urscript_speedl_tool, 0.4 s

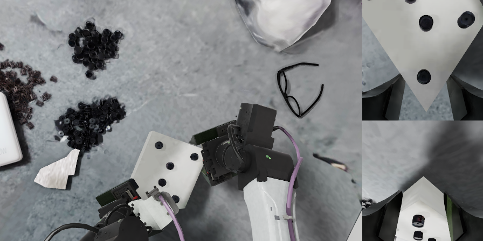R 242 686 17, 5 99 15, 37 12 -92, 62. L 91 680 -82, 60 67 43, 57 2 -82, 61. Camera 749, 27 95 13, 96 -28 0

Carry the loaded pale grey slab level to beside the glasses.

speedl(in_tool([0.027, 0.001, -0.012, 0.00, 0.01, 0.00]), a=5) # right
rq_move(86) # right
speedl(in_tool([0.011, 0.007, 0.006, 0.00, -0.04, 0.00]), a=5) # left
rq_move(112) # left
